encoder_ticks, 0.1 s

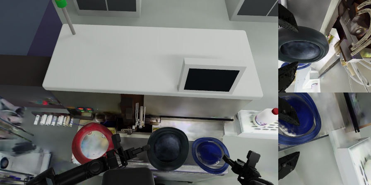R joints -58 -99 122 -98 -108 -14 -1, 261 -602 114, 56 -10 -82, -35 -93 -13, 72. L joints -21 42 -69 -114 109 2 24, 325 -87 159, 37 -74 -56, 4 -59 81, 80. Camera 75 -40 1342, 47 -1 -88, -2 -100 -1
1391,926,3431,930,822,1887,2042,72,1804,2530,1262,754,3286,2075,2324,80

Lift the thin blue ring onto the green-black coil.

1392,929,3432,930,820,1884,2040,72,1801,2528,1261,755,3286,2076,2325,80
